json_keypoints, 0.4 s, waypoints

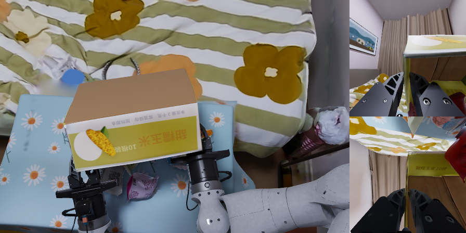R 421 -40 206, 97 22 -9, -22 98 0, 8. L 321 241 232, 88 24 40, 26 -97 1, 9. Camera 144 -7 1037, 34 2 -94, 7 -100 0
{"right": {"points": [303.9, -66.4, 216.8, 423.7, -54.3, 206.2, 417.5, -26.5, 206.3]}, "left": {"points": [214.9, 212.0, 183.9, 324.7, 226.7, 232.3, 317.3, 254.4, 232.0]}}

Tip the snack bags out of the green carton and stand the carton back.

{"right": {"points": [259.1, -74.0, 216.3, 377.6, -56.2, 205.2, 373.0, -36.8, 205.2]}, "left": {"points": [160.8, 204.9, 186.4, 268.7, 226.9, 235.1, 263.1, 246.1, 234.7]}}
